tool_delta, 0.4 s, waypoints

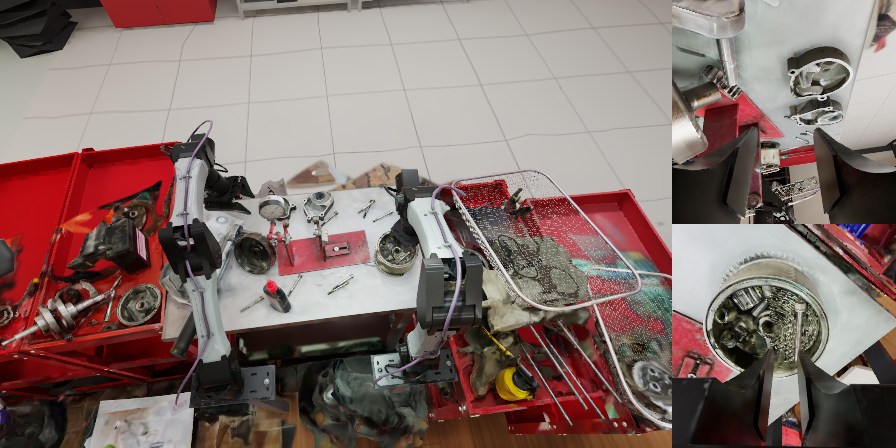R 166 872 448, 20 97 16, 65 0 -76, 21. L -284 856 583, 24 97 8, 12 -11 99, 50. Camera 974, -2 86 51, 100 3 0

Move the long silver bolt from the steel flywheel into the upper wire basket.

R502507498497500500501 L502500507502500500501
